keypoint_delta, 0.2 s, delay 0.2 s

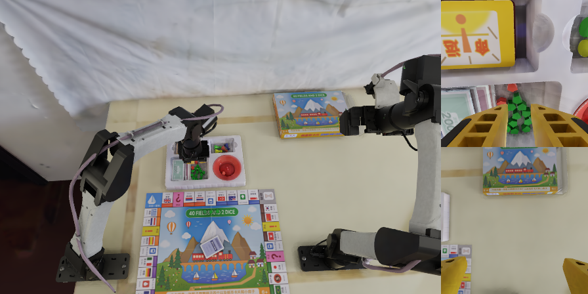R 369 554 399, -2 88 47, 100 1 4, 94. L -80 831 445, 6 100 5, 100 -6 5, 20. Camera 874, 0 86 51, 100 0 0

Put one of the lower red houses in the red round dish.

R500500500 L501503490490501521481497518
